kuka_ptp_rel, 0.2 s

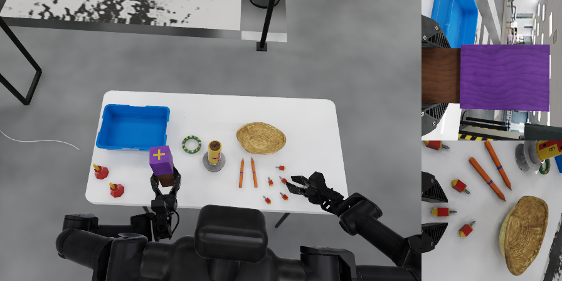R joints -11 -81 53 -104 -54 0 14, 412 -304 53, 49 51 -71, 72 -69 0, 31. L joints 159 121 90 -107 26 -42 84, 380 246 152, 98 19 -9, 19 -98 6, 65. Camera -26 35 1298, 44 3 -90, 9 -100 1

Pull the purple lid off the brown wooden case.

R: GRIP(32.1)
L: PTP_REL {A1 0.24, A2 2.07, A3 -0.51, A4 3.59, A5 -2.50, A6 -0.81, A7 -1.47}
L: GRIP(51.3)
